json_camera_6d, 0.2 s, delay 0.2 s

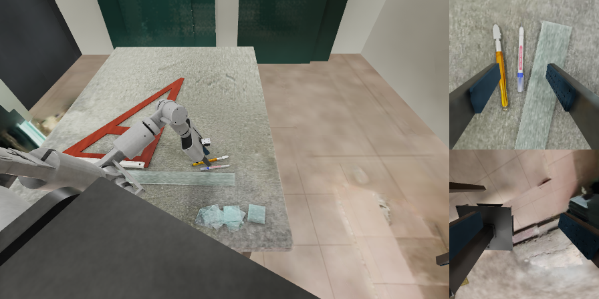R 563 282 493, -1 63 78, 89 36 -28, 94. L -74 37 931, 39 55 74, 18 74 -65, 56. Base. Head 29 48. Camera 814, 0 -66 -75
{"right": {"position": [0.563, 0.282, 0.493], "rotation": [0.461, -0.688, 0.560, 0.888, 0.363, -0.284], "gripper": 0.094}, "left": {"position": [-0.074, 0.037, 0.931], "rotation": [0.903, -0.385, -0.190, 0.180, 0.742, -0.645], "gripper": 0.056}, "base": [0.000, 0.000, 0.000], "head": [0.498, 0.845]}

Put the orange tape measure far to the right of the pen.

{"right": {"position": [0.562, 0.282, 0.493], "rotation": [0.461, -0.688, 0.560, 0.887, 0.363, -0.285], "gripper": 0.094}, "left": {"position": [-0.087, 0.030, 0.936], "rotation": [0.889, -0.428, -0.160, 0.235, 0.729, -0.642], "gripper": 0.056}, "base": [0.000, 0.000, 0.000], "head": [0.497, 0.846]}
